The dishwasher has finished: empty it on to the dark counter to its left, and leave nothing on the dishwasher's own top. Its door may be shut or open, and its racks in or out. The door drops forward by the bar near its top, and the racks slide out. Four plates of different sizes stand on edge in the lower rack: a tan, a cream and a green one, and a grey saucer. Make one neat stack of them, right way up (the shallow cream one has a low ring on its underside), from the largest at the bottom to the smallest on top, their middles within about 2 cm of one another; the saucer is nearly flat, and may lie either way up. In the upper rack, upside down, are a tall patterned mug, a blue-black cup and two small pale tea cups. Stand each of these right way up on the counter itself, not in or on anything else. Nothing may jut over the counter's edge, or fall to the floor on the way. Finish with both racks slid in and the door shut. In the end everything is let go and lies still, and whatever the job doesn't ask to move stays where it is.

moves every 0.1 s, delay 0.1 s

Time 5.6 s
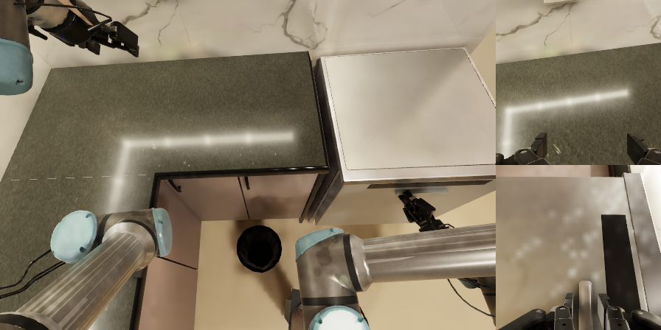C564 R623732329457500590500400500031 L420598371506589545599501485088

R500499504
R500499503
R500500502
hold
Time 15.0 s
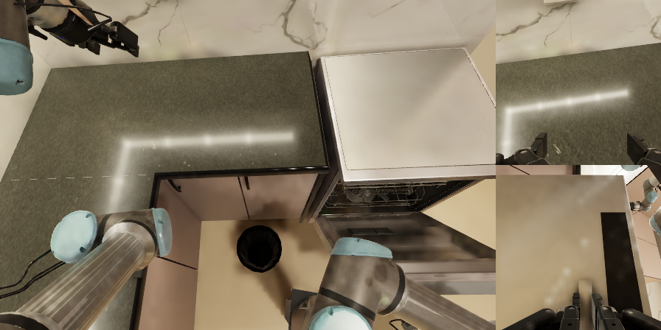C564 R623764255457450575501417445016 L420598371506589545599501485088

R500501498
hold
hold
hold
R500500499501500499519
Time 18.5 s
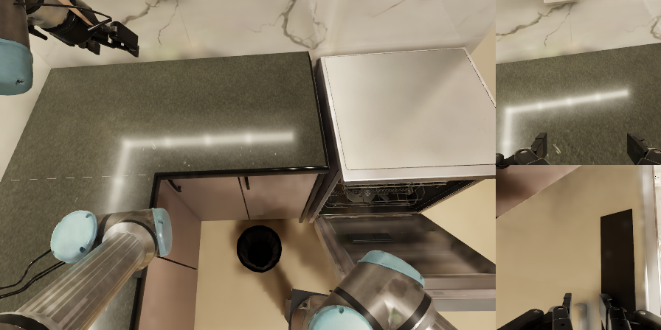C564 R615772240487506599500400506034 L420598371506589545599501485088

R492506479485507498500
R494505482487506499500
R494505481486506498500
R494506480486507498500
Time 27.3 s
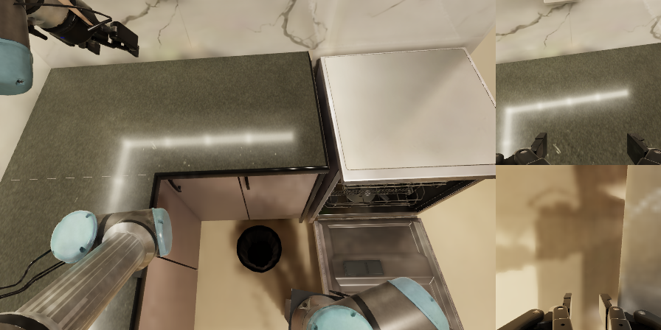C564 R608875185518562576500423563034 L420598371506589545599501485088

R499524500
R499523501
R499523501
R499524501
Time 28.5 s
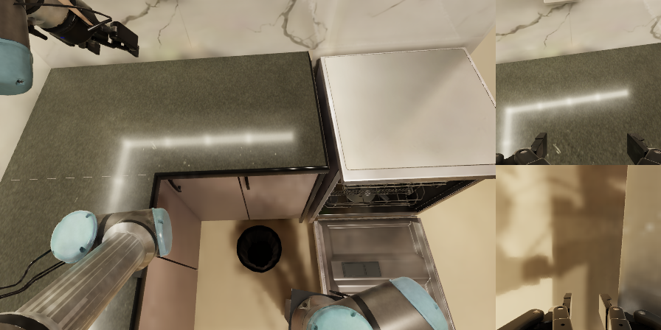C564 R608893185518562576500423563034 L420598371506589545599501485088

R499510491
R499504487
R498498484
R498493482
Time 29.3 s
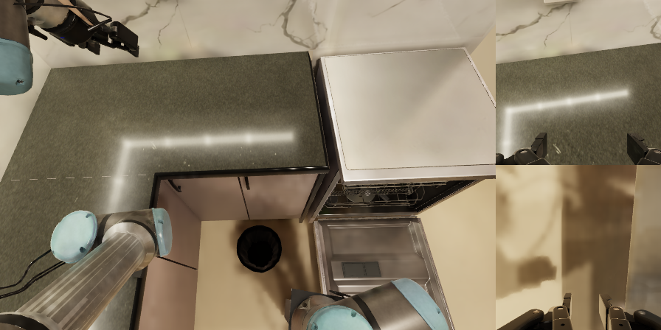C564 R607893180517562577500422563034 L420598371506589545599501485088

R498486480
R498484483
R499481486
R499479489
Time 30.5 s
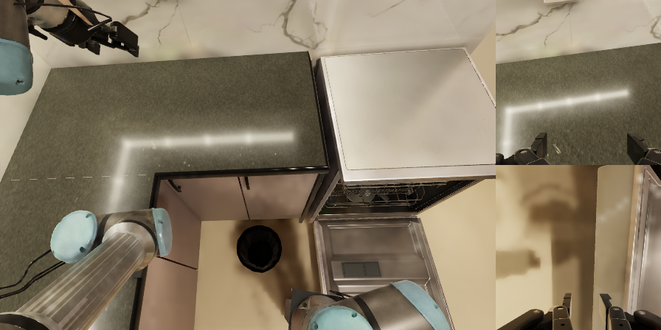C564 R606879175517562577500422563034 L420598371506589545599501485088

R501474496
R500474496
R500474496
R501474496
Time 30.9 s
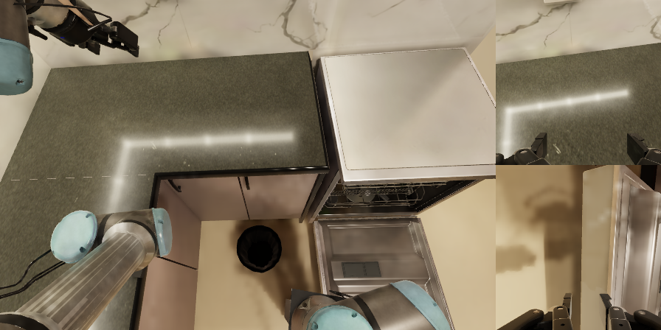C564 R606874175517562577500422563034 L420598371506589545599501485088

R501474496
R501474495
R501474496
R501474496
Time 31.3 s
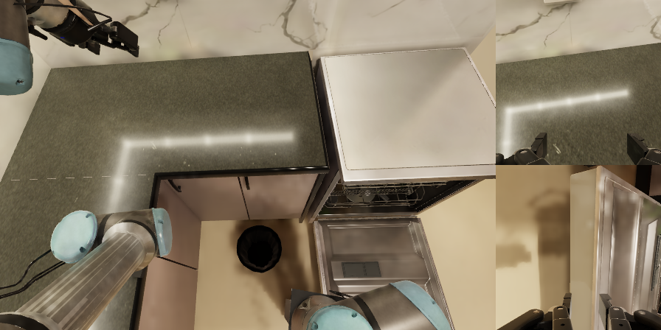C564 R606867175517562577500422563034 L420598371506589545599501485088

R500474496
R500474496
R500474496
R501474496
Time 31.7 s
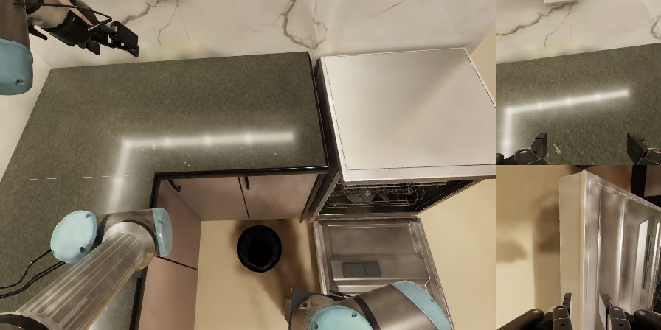C564 R606862175517562577500422563034 L420598371506589545599501485088

R501474496
R501474496
R501480496
R501486496
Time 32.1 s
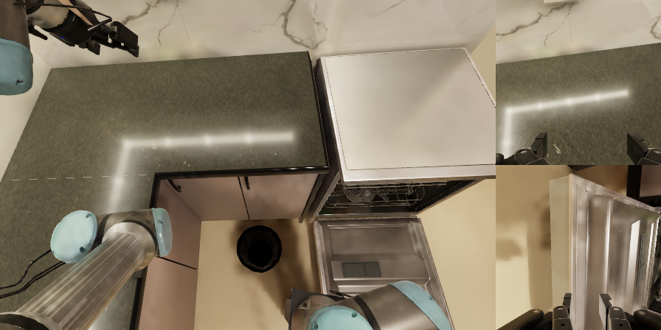C564 R606856175517562577500422563034 L420598371506589545599501485088

R500491496
R500495496
R500497496
R500499497
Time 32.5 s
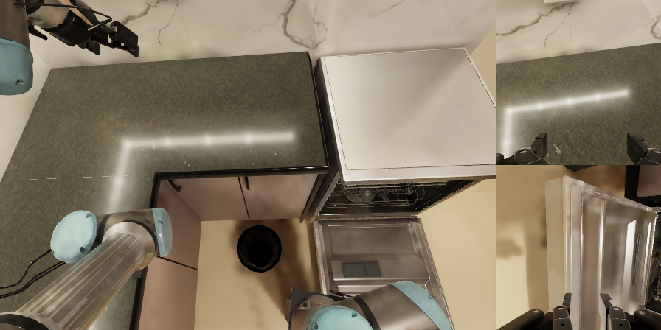C564 R606853174518562577500422563034 L420598371506589545599501485088

R500501498
hold
hold
hold
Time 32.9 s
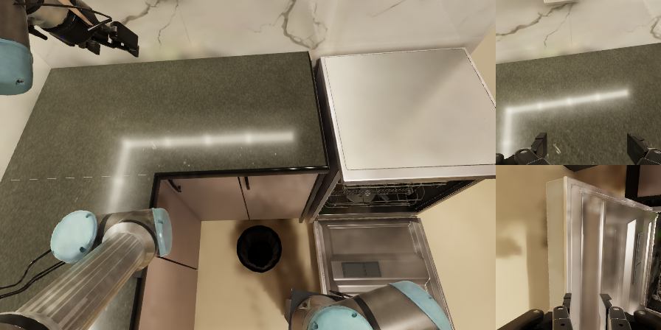C564 R606852174518562576500423563034 L420598371506589545599501485088

R500501501
R500501503
R499501503
R499501503
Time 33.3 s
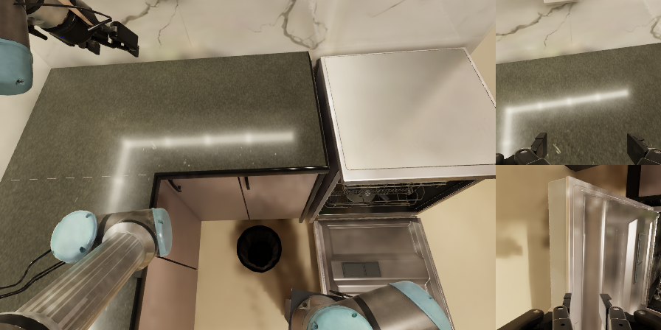C564 R606853173518562576500423563034 L420598371506589545599501485088

R500500502
hold
hold
hold
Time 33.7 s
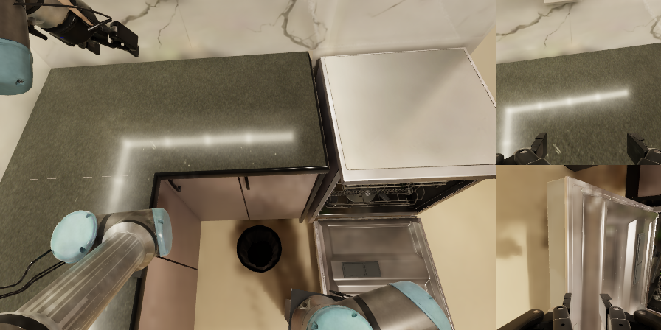C564 R606853174518562576500422563034 L420598371506589545599501485088

R504498503500499500500
R513493512499496499500
R527485526497492498500
R542475544495487497500
R555464564493483495500
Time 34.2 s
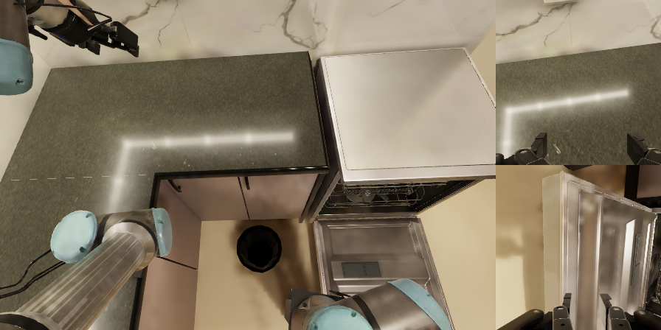C564 R610851178515563577497423564034 L420598371506589545599501485088

R563454587492479493500
R564444609491475491500
R549454590493480493500
R543448604494478492500
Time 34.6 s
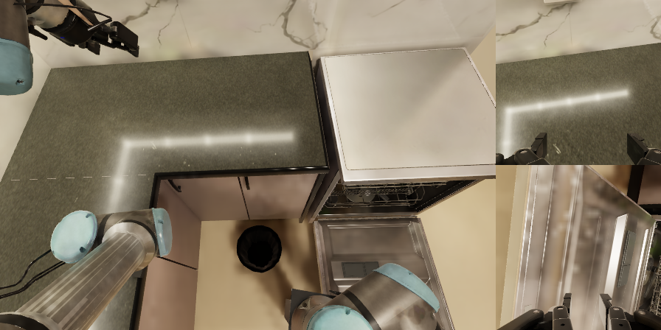C564 R625840200505567574481428567034 L420598371506589545599501485088

R535443616495477490500
R525453594496482492500
R518446607496480491500
R508442614497479490500
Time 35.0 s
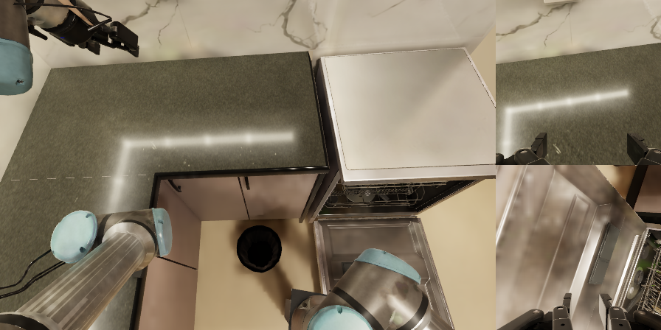C564 R633830221497570572467432565034 L420598371506589545599501485088

R504453591498483492500
R497451596499482491500
R491452591499483492500
R487454585500484492500
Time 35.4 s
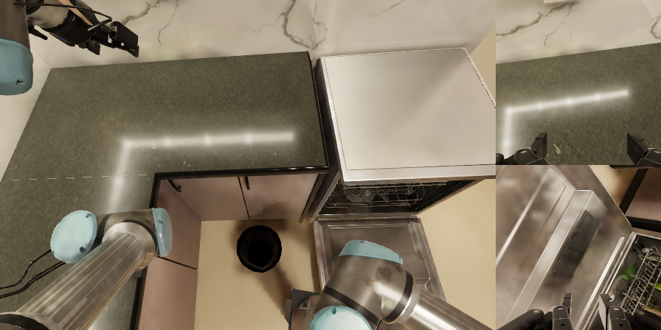C564 R634818246491571569453436560034 L420598371506589545599501485088

R487462568500487494500
R491474546500492495500
R495484527500495497500
R498491513
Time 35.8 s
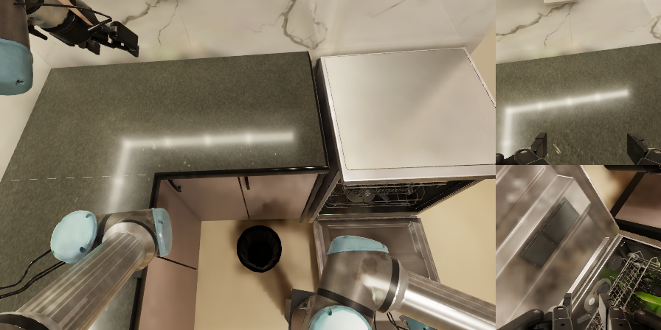C564 R631809263487572568443438554034 L420598371506589545599501485088

R501495506
R502497502
R502498500
R502499499
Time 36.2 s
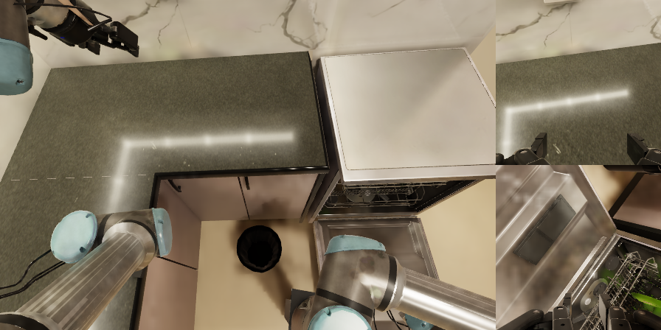C564 R631807266487572568442439554034 L420598371506589545599501485088

R502499499
hold
R504497504500499498500
R514490516499495494500
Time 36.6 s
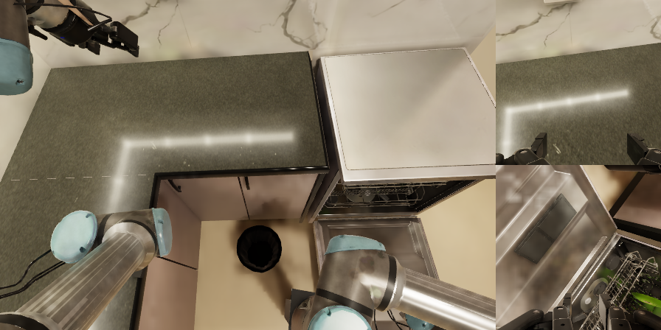C564 R631807265487572568441439554034 L420598371506589545599501485088

R526478536498490487500
R539462563497484479500
R546443594498478472500
R536451582499481476500
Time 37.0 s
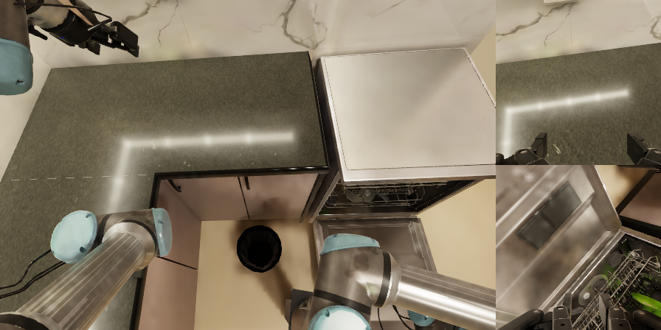C564 R639801275490575565429449549034 L420598371506589545599501485088

R532436605501478472500
R521422627504475469500
R514435606504479475500
R501421624507476472500
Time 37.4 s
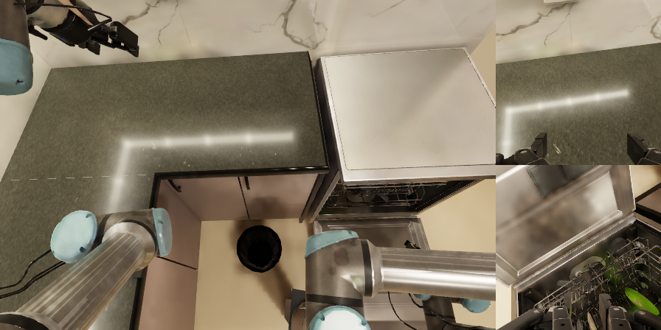C564 R647785301496577564411468533034 L420598371506589545599501485088

R496441593506482480500
R484430607508480478500
R473424612510479478500
R475439590508483482500
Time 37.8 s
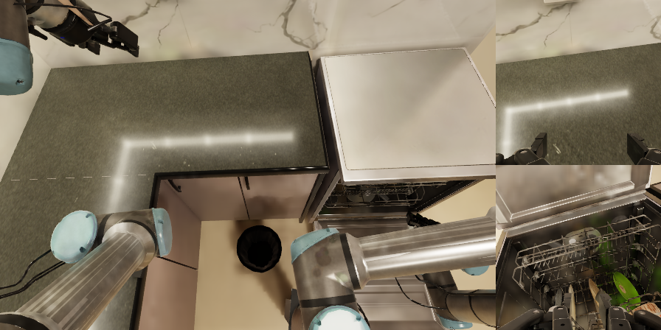C564 R647769326500574567403485516034 L420598371506589545599501485088

R469440585509483483500
R472453566507487487500
R479467546505491491500
R486480528503494495500
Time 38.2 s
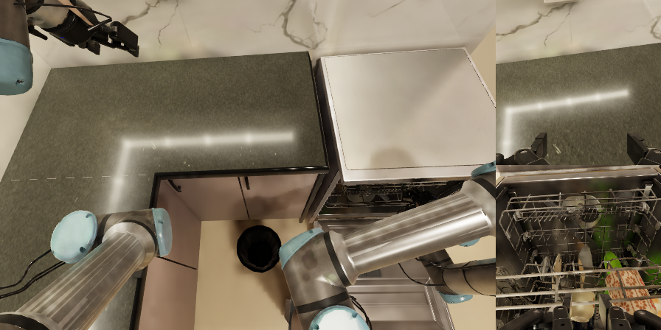C564 R641756344500570572400497504034 L420598371506589545599501485088

R492489515502497498500
R496495507
R498498503
hold
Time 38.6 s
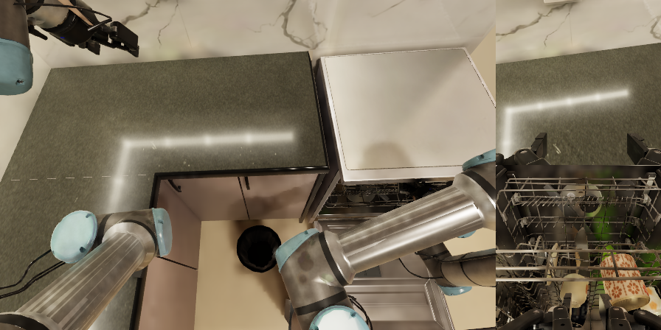C564 R639752349500568573400500500034 L420598371506589545599501485088

hold
hold
hold
R500504504500500500466
R500508509500500500466
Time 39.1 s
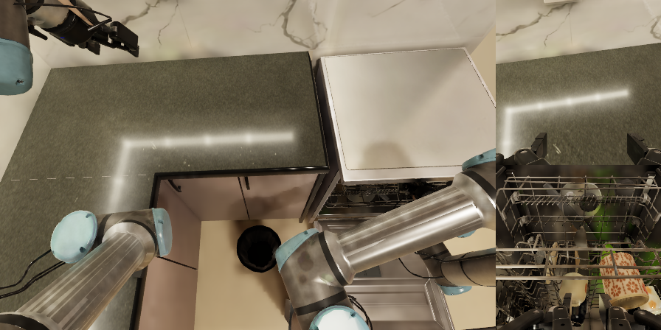C564 R639752350500568573400500500034 L420598371506589545599501485088

R500510512500500500466
R499514514
R499516515499500500480
R499518516499500500495
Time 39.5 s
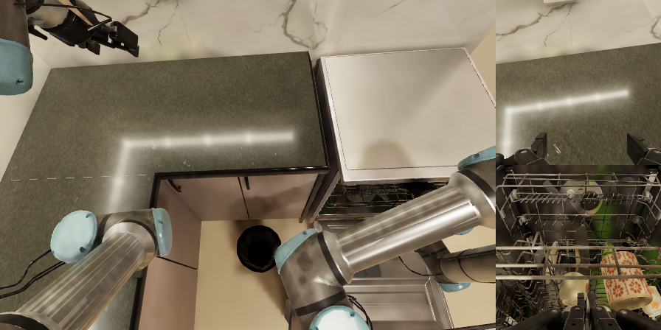C564 R639754352500568574400500500003 L420598371506589545599501485088

R499519517
R499519518
R498519518
R498516514
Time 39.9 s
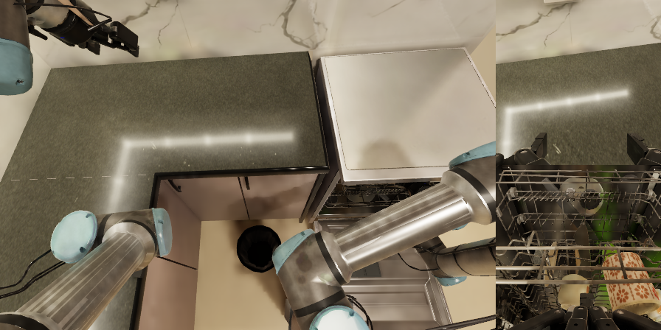C564 R639757356500568573400500500000 L420598371506589545599501485088

R499514510
R499511501
R499508493
R500506487
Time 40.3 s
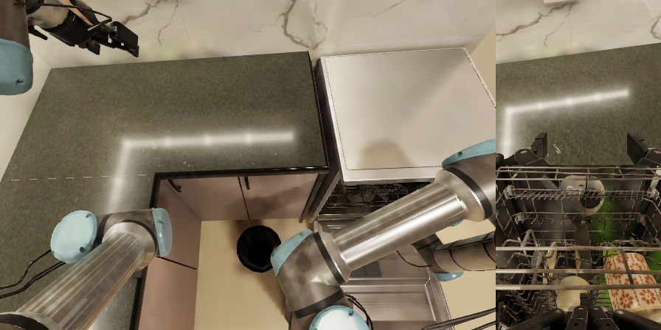C564 R639761359500568573400500500000 L420598371506589545599501485088

R500505482
R500504479
R500503477
R500502475
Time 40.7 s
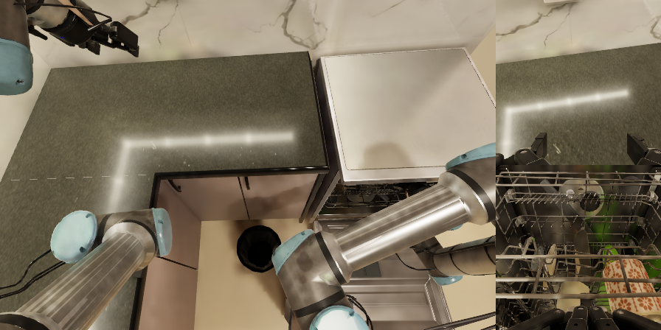C564 R639761355500568573400500499000 L420598371506589545599501485088

R500502473
R500502473
R501502473
R500502478
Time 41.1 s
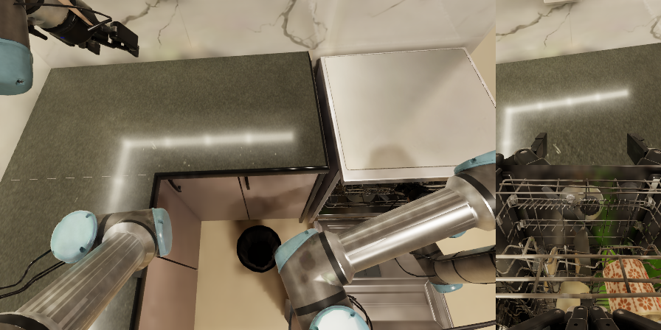C564 R639761350500568573400500499000 L420598371506589545599501485088

R500502478
R500502478
R501502476
R501502475
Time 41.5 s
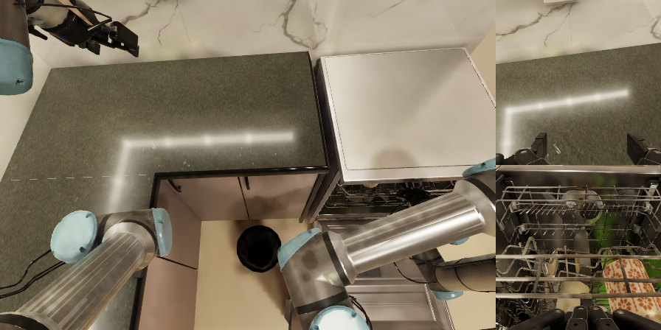C564 R639761345500568573400500499000 L420598371506589545599501485088

R501502474
R501502473
R501502473
R501502473
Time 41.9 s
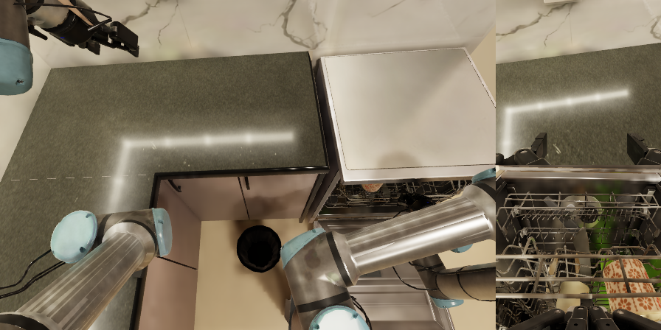C564 R639761339500568573400500499000 L420598371506589545599501485088

R500502473
R500502473
R500502473
R501502473
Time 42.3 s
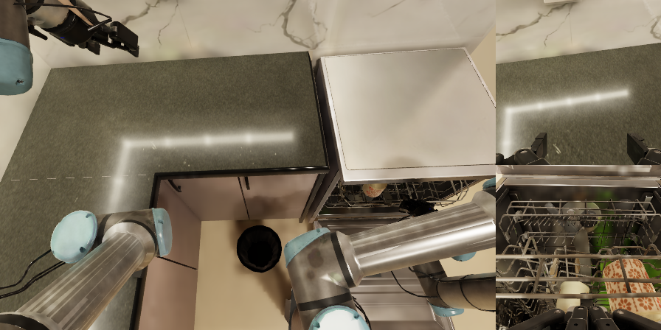C564 R639761333500568573400500499000 L420598371506589545599501485088

R501502473
R501502473
R501502473
R500502473
